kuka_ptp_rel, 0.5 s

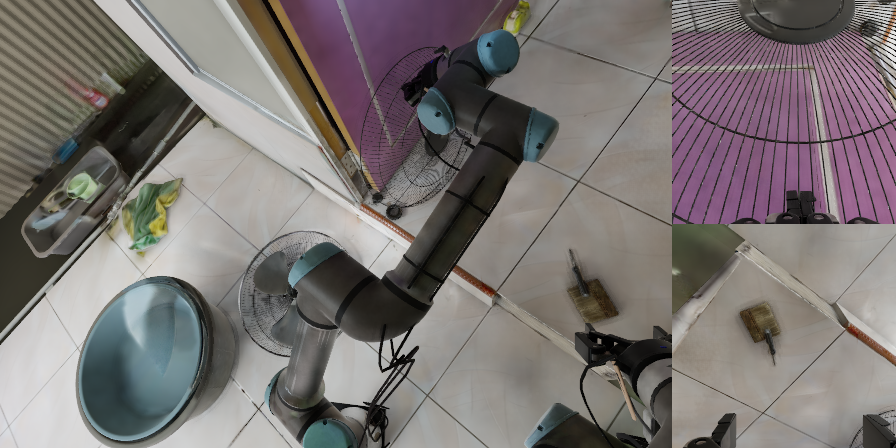R joints 59 -146 115 -84 -75 -28, 263 -228 590, 49 1 -87, -1 100 1, 88. L joints 54 -46 30 -72 -42 -93, 815 130 566, 41 62 -67, -84 55 0, 3. Camera 152 -11 1350, 35 32 -88, 10 -95 -31

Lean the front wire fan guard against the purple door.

L: PTP_REL {A1 0.60, A2 0.18, A3 -0.06, A4 -0.79, A5 0.02, A6 0.89}
L: GRIP(0.0)
